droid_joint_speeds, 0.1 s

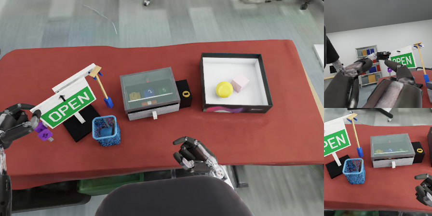R joints 11 -3 16 -116 -17 4 29, 260 -68 194, 21 86 47, 97 -14 -19, 25, tips 19 15 141, 21 65 145, 4 36 88, -12 31 84, -31 31 83. L joints -13 36 11 -99 24 28 -22, 419 299 246, 55 -83 1, 83 55 2, 5, tips 14 28 138, 12 58 142, 15 37 84, 30 31 80, 47 27 75. Camera 98 -6 766, 46 -7 -89, -16 -99 -1

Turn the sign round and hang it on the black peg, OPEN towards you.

[0.00, 0.00, 0.00, 0.00, 0.00, 0.00, 0.00, 0.69, 0.000, 0.000, 0.000, 0.000, 0.000, 0.000, 0.000, 0.000, 0.000, 0.000, 0.000, 0.000, 0.000, 0.000, 0.000, 0.01, 0.01, 0.00, -0.02, 0.01, 0.02, 0.01, 1.00, 0.000, 0.000, 0.000, 0.000, 0.000, 0.000, 0.000, 0.000, 0.000, 0.000, 0.000, 0.000, 0.000, 0.000, 0.000]
